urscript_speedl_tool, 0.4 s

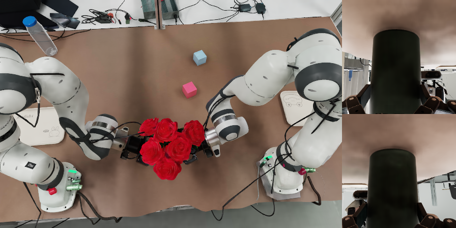R -1 985 280, -90 35 -27, 29 0 -96, 83. L -53 984 278, 91 34 -21, 23 0 97, 83. Camera 1085, -1 90 44, 100 1 0

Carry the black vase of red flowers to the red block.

speedl(in_tool([-0.121, -0.005, -0.032, 0.01, -0.04, 0.00]), a=5) # right
rq_move(77) # right
speedl(in_tool([-0.118, 0.003, -0.031, 0.01, -0.03, 0.00]), a=5) # left
rq_move(77) # left
